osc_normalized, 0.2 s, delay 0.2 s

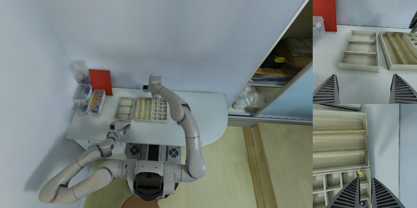R 653 17 65, 26 1 -97, 96 -5 26, 25. L 374 258 68, 78 -4 -63, 0 -100 7, 119. Camera -165 -32 1220, 55 2 -84, 6 -100 1

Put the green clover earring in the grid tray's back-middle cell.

[-0.051, -0.246, -0.029, 0.044, 0.080, -0.281, 0.56, 0.000, 0.000, 0.000, 0.000, 0.000, 0.000, -0.99]
